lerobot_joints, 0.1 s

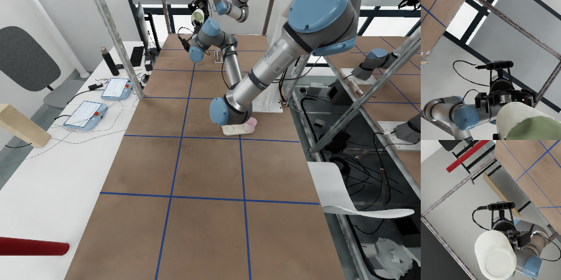R joints 69 -69 122 -166 225 8, 491 -221 538, -1 100 -4, -64 -4 -77, 87. L joints -44 -142 -107 10 -243 20, 476 -82 505, -2 -100 8, 57 5 82, 4. Camera 377 1054 914, 3 -58 -82, -100 -4 -1
{"right_j1.pos": 68.8, "right_j2.pos": -68.5, "right_j3.pos": 122.3, "right_j4.pos": -165.9, "right_j5.pos": 225.4, "right_j6.pos": 8.4, "right_grip.pos": 99, "left_j1.pos": -44.2, "left_j2.pos": -142.4, "left_j3.pos": -106.8, "left_j4.pos": 9.8, "left_j5.pos": -243.0, "left_j6.pos": 20.5, "left_grip.pos": 4}

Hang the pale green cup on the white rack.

{"right_j1.pos": 67.1, "right_j2.pos": -64.9, "right_j3.pos": 122.1, "right_j4.pos": -170.8, "right_j5.pos": 229.0, "right_j6.pos": 6.6, "right_grip.pos": 100, "left_j1.pos": -43.1, "left_j2.pos": -146.1, "left_j3.pos": -106.7, "left_j4.pos": 15.8, "left_j5.pos": -247.3, "left_j6.pos": 22.0, "left_grip.pos": 0}
